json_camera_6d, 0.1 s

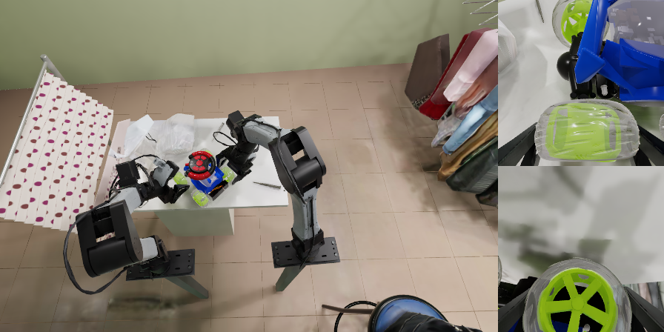R -77 30 1002, -45 64 62, 73 66 -15, 71. L -242 52 991, 59 -20 78, 72 56 -40, 71. Camera 941, -1 -49 -87
{"right": {"position": [-0.077, 0.030, 1.002], "rotation": [0.505, -0.386, 0.772, 0.733, 0.664, -0.148], "gripper": 0.071}, "left": {"position": [-0.242, 0.052, 0.991], "rotation": [0.356, -0.805, -0.475, 0.723, 0.559, -0.405], "gripper": 0.071}}

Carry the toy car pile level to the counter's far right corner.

{"right": {"position": [-0.032, 0.024, 0.990], "rotation": [0.546, -0.404, 0.733, 0.766, 0.595, -0.242], "gripper": 0.058}, "left": {"position": [-0.271, 0.033, 0.992], "rotation": [0.345, -0.828, -0.442, 0.831, 0.489, -0.266], "gripper": 0.058}}
